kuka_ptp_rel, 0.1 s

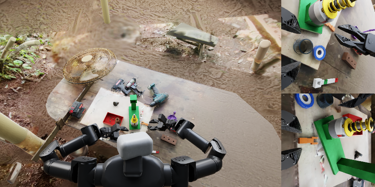R joints -39 -63 61 -109 -44 21 27, 441 -118 26, 29 71 -64, 93 -38 1, 37. L joints -30 65 -55 -127 39 30 -26, 341 51 45, 14 -76 -63, -99 -17 -1, 67. Camera -123 -17 1357, 55 -2 -83, 0 -100 2

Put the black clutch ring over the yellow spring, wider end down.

R: PTP_REL {A1 0.00, A2 0.01, A3 -0.04, A4 0.05, A5 -0.03, A6 -0.05, A7 0.15}
R: GRIP(35.6)
L: GRIP(68.0)
